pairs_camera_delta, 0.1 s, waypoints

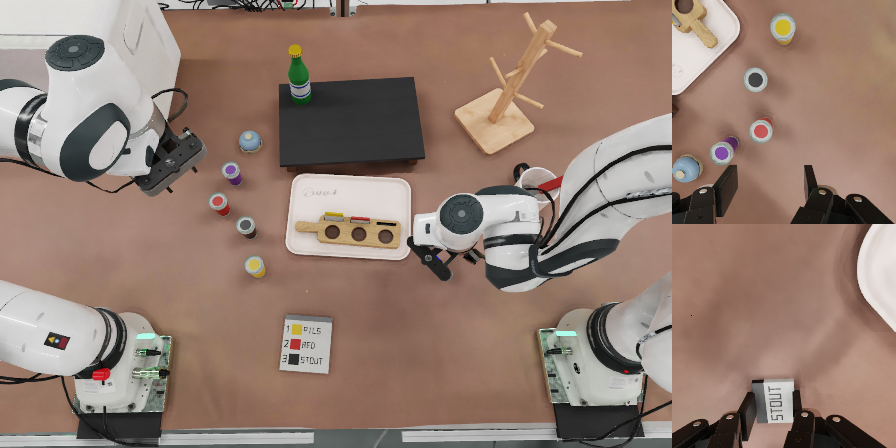R 290 51 1067, 20 17 96, -67 -69 26, 35. L -312 -93 869, 1 35 94, -71 67 -24, 58. Camera 1037, -2 -35 -94

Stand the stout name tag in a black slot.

R: position x=-3 y=-2 z=-12 rotation rx=-0.1 ry=+5.3 rz=+13.7 grip=-35 | L: position x=+0 y=+0 z=+0 rotation rx=-0.2 ry=+0.2 rz=+0.1 grip=+1
